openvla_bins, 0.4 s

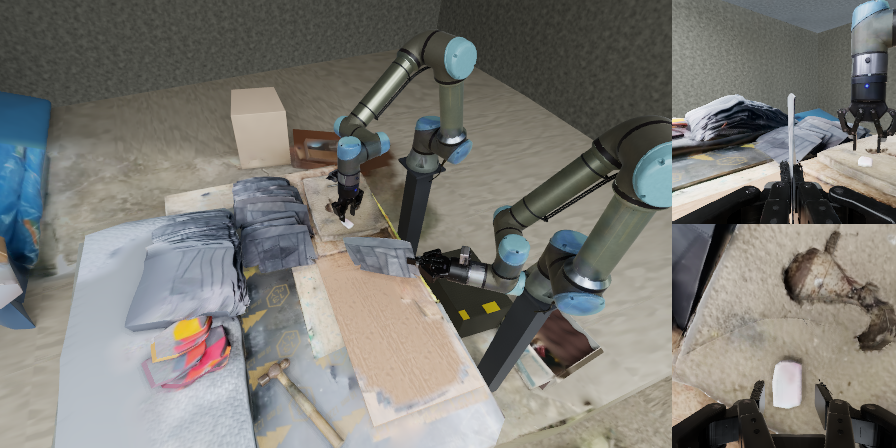R 44 -31 1446, 0 72 70, 75 -46 47, 48. L 236 113 1200, -94 -19 27, 33 -63 70, 5. Camera 1057, 0 -72 -70

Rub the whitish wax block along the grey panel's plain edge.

128 115 122 128 128 128 139 128 125 125 128 128 128 1
